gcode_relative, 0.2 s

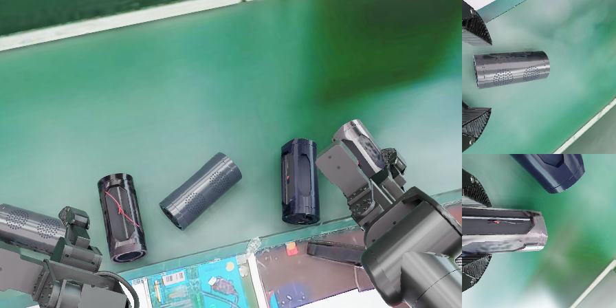R 478 -339 34, 63 -34 -70, 19 -81 56, 59. L 467 207 113, 62 26 -74, 70 -61 38, 80. Camera 156 15 976, 40 -12 -91, -28 -96 0

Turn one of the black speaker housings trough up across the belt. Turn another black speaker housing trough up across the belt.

T1 G91 G1 X0.1 Y-0.2 Z6.6 A0.3 B0.0 C0.0 S41.7
T2 G91 G1 X1.9 Y7.5 Z-3.6 A-4.1 B-1.5 C4.0 S81.1
